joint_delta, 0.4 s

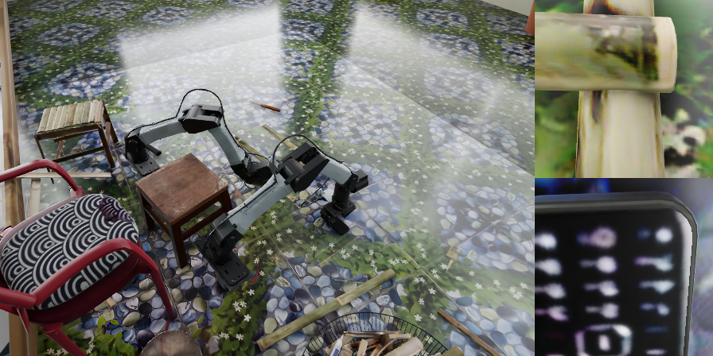R joints -7 155 111 -45 0 -93, 478 -349 21, 1 -1 -100, 100 -7 2, 77. L joints -48 155 89 9 -35 -42, 429 -37 13, 73 6 -68, 8 -100 0, 58. Camera -249 -813 1072, 45 55 -71, 77 -63 0

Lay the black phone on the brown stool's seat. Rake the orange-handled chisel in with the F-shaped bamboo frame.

R499503492505501498501 L500500500500500500499
